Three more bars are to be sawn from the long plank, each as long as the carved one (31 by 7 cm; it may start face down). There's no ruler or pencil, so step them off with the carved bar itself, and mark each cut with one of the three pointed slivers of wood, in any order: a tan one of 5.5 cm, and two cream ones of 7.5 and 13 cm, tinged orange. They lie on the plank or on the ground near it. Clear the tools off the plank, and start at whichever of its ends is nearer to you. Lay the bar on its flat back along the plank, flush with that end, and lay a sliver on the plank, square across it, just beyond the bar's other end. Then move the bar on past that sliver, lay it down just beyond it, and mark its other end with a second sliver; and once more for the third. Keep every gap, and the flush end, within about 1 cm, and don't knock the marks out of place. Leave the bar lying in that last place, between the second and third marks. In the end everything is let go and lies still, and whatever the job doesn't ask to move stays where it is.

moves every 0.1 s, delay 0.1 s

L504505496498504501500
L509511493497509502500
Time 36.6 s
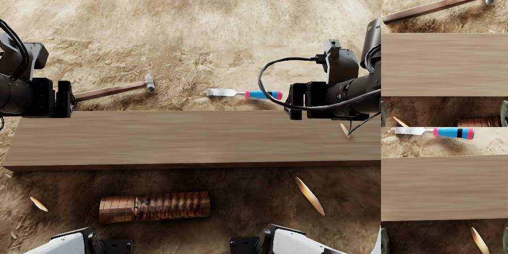C561 R570601314503588547600498498098 L428601317496586550600503504098

L521526483493521505500
L532535473491532507500
L541542466490543510500
L545545463489549511500
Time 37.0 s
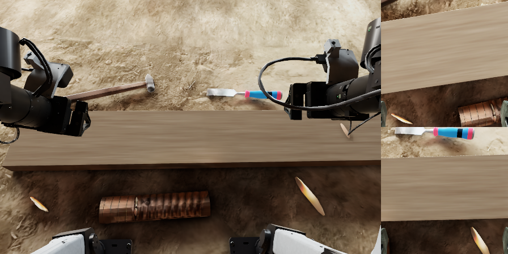C561 R570601314503588547600498498098 L438613309504592538597505477098

L546549463489553512500
L544551463490554513500
L542551464491554513500
L542551463491554513500
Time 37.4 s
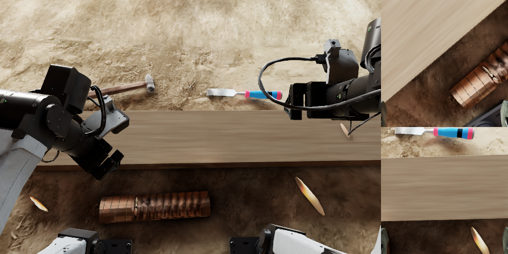C561 R570601314503588547600498498098 L456632296510598517567506426098

L541551464492553513500
L541552464491553514500
L539548465493537511500
L538544466496522507500
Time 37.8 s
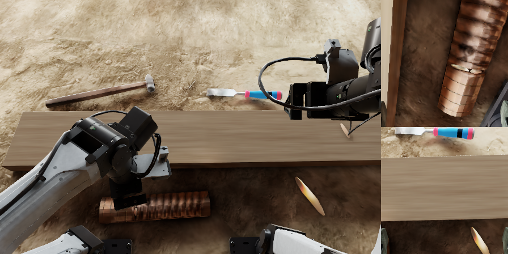C561 R570601314503588547600498498098 L472650284502600503514502401098

L528530475499508503500
L519520482
L509510491500496501500
L503506495500496500500
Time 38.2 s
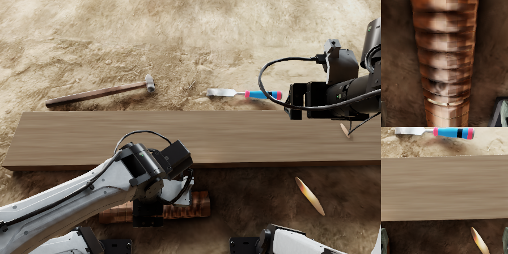C561 R570601314503588547600498498098 L481657277500600502504502400098

L500503498
L500502498
L501501499
hold
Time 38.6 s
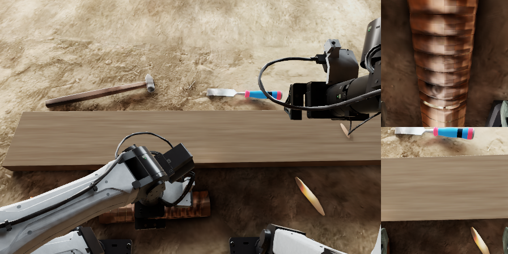C561 R570601314503588547600498498098 L481658277500600502507501400098

hold
hold
hold
hold
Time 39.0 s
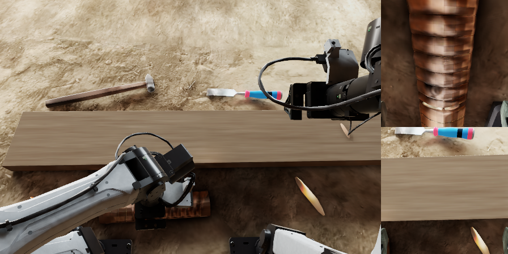C561 R570601314503588547600498498098 L481658277500600502507502400098

hold
L501506500
L501512500
L500522499
L499531499
L498536498
